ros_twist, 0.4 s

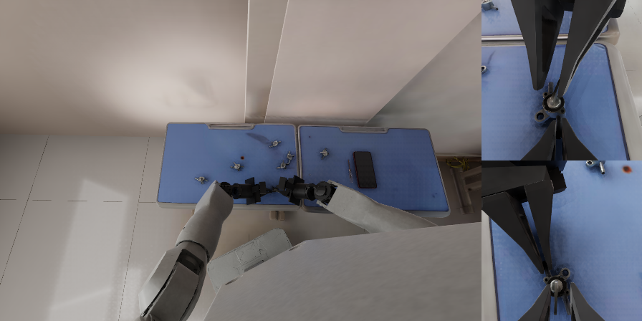R 312 -210 28, 50 49 -71, 75 -65 8, 17. L 324 -171 7, -30 -84 -45, -92 38 -9, 5. Base. Head -26 70. Camera 180 29 975, 31 -15 -94, -43 -90 0

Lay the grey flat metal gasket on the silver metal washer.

right_twist: {linear: {x: -0.004, y: 0.002, z: -0.002}, angular: {x: 0.00, y: 0.01, z: 0.01}}
right_gripper: {position: 0.018}
left_twist: {linear: {x: 0.000, y: 0.000, z: 0.000}, angular: {x: 0.00, y: 0.00, z: 0.00}}
left_gripper: {position: 0.003}
cmd_vel: {linear: {x: 0.000, y: 0.000}, angular: {z: 0.000}}
head: {pan: 0.00, tilt: 0.00}
